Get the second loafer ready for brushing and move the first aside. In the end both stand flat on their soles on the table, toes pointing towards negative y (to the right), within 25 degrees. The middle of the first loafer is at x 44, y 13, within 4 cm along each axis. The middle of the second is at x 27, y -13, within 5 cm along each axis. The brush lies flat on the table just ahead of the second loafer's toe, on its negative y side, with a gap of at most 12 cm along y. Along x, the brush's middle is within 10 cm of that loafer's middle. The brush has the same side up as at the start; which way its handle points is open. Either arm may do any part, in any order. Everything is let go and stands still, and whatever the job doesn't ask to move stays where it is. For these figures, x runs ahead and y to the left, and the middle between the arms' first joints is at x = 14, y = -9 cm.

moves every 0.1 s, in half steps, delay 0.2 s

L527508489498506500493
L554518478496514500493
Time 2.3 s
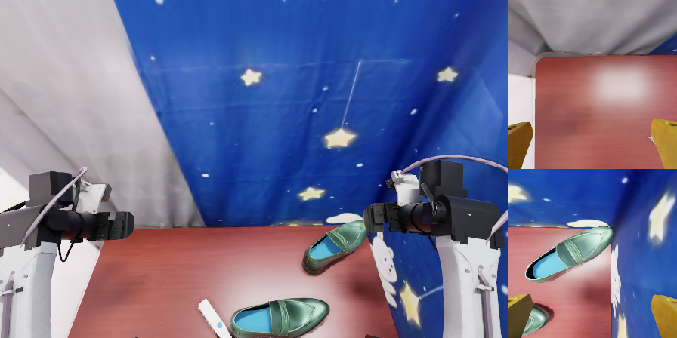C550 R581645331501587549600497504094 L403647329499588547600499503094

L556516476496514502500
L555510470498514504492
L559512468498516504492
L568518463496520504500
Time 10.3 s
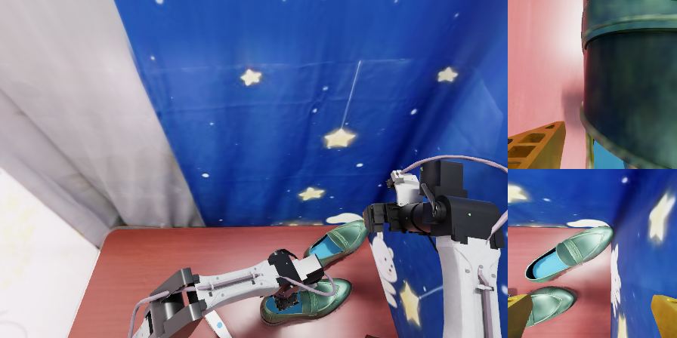C550 R581645331501587549600497504094 L516713306503599511535509407040

L502498500500500498460
L502498500500500500486
L500498502500500500494
L500498502500500500494
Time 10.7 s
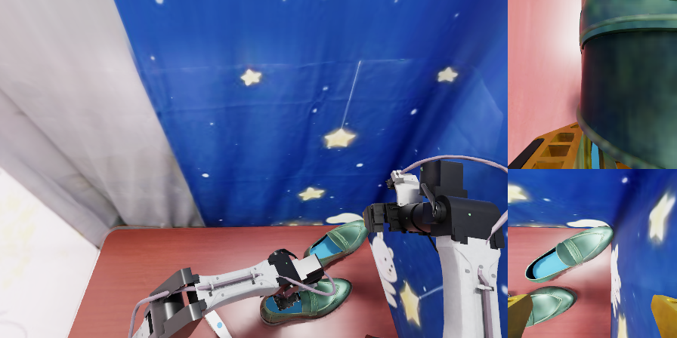C550 R581645331501587549600497504094 L516713305503599511535509407006

L500498502500500500495
L500480502
L502464502
L495440507
L491422511503500494495
L505428513505500487495
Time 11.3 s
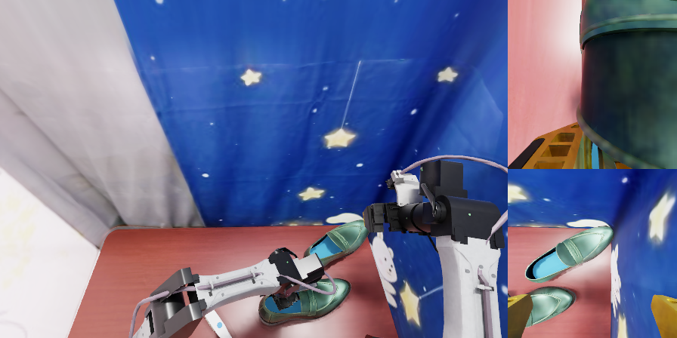C550 R581645331501587549600497504094 L513711305498600509535509407006

L515434512506502483495
L521438506506504481495
L520442502506504483495
L518442502506504483495
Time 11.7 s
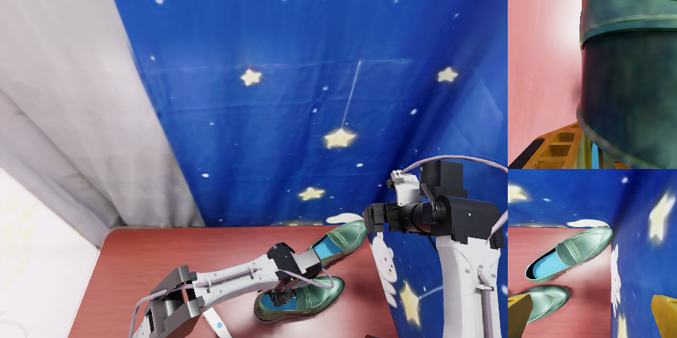C550 R581645331501587549600497504094 L511710306496600509537509407006

L518442502506504483495
L518444502506504483495
L516454500505504487495
L510474499501502492495
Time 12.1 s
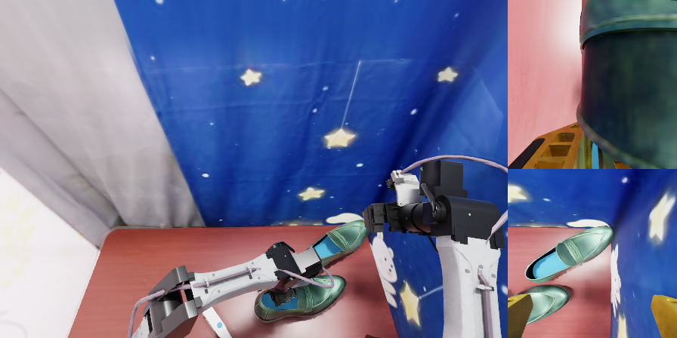C550 R581645331501587549600497504094 L513704307501599511536510407006

L504496496
L497508494
L498510496
L498510496
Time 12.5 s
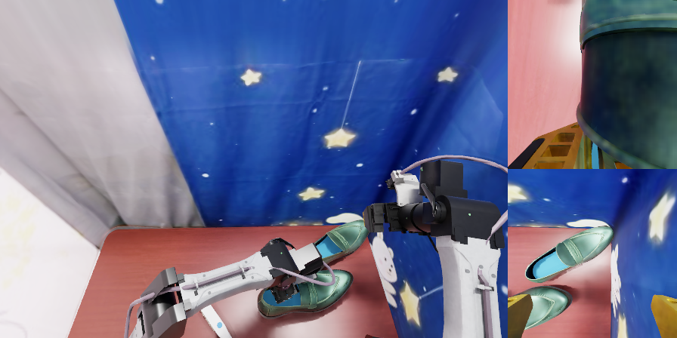C550 R581645331501587549600497504094 L514701307504599512536510407006

L498510496
L498508496
L498508496
L498508496
L498508496
L498508498
L473508507498502502495
L450510517
L427504528500506500495
L420486541504506496495
L420474543505508493495
L449476528503508494495
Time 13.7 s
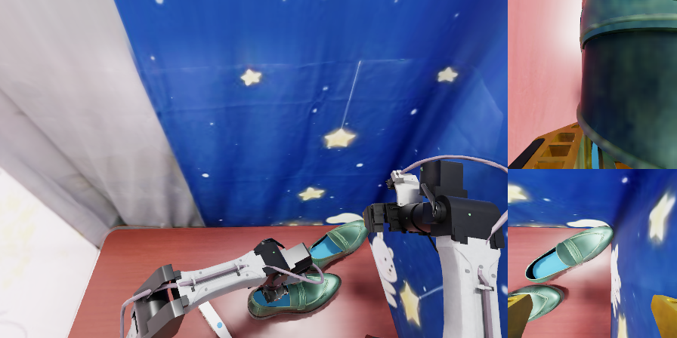C550 R581645331501587549600497504094 L503705310500600510535509407006

L446486526504508496495
L439494531502508496495
L419494535502508496495
L441490530502508496495
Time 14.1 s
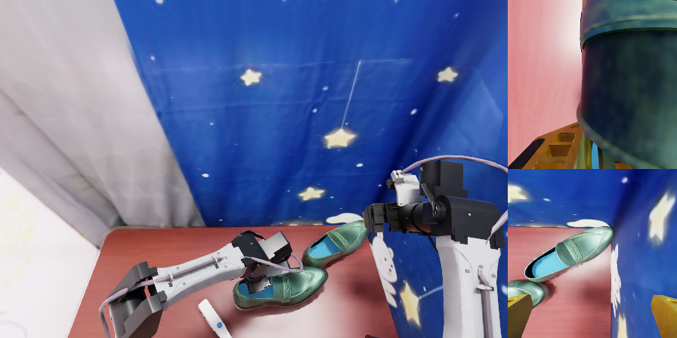C550 R581645331501587549600497504094 L493704314502599510532509406006

L444490526502510496495
L440492524502512496495
L423496528500512496495
L444494524502510496495
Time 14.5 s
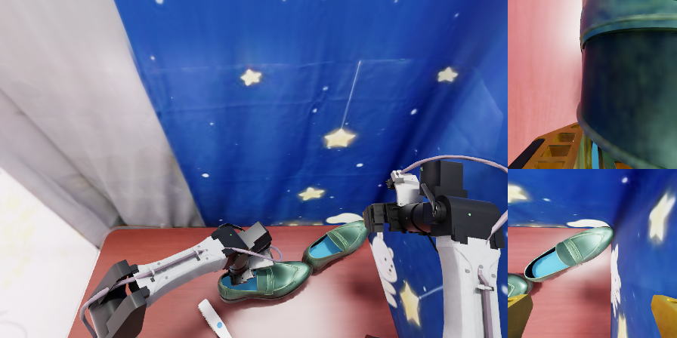C550 R581645331501587549600497504094 L482703319503599510529509405006

L446494524502512496495
L442498522502514496495
L425500528500514496495
L442498522502512496495
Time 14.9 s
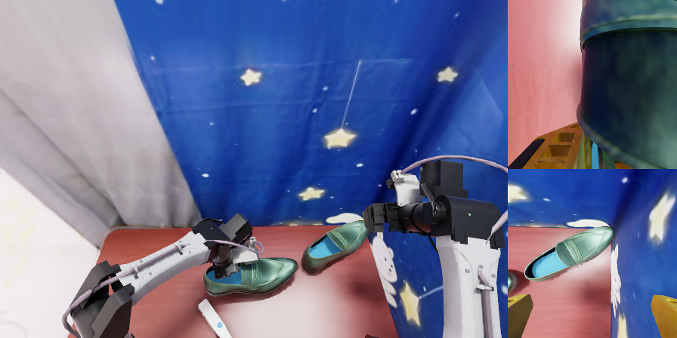C550 R581645331501587549600497504094 L472703323503599510526509404006

L446498522502514496495
L442498520500514496495
L427500528500514496495
L446500520500512496495
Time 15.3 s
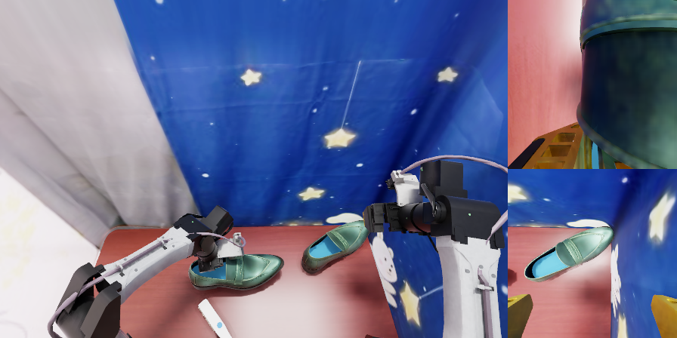C550 R581645331501587549600497504094 L461703328504599510523509403006

L448500518500514496495
L444502518499514494495
L426502526499514494495
L446502518502512496495
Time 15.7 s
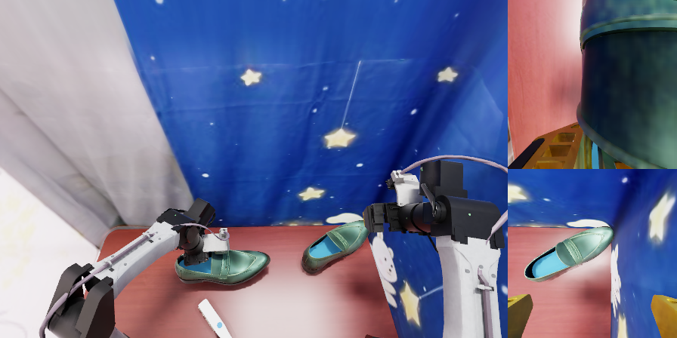C550 R581645331501587549600497504094 L450703332504599509520508402006

L450502517502514496495
L444504518499514494495
L426504524499512494495
L448504518500512496495
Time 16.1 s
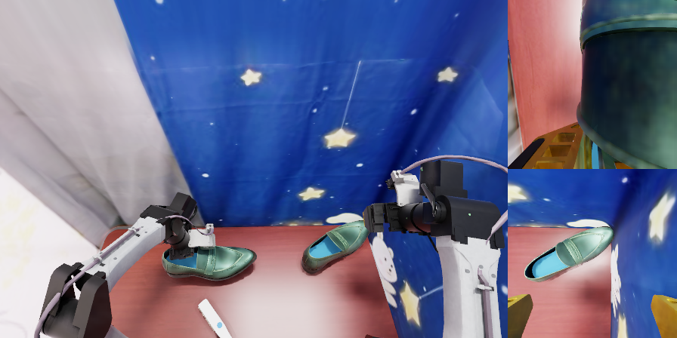C550 R581645331501587549600497504094 L439703336505599510516509402006

L456512519500514496495
L460516520499512494495
L454522525497508494495
L462524522497508494495
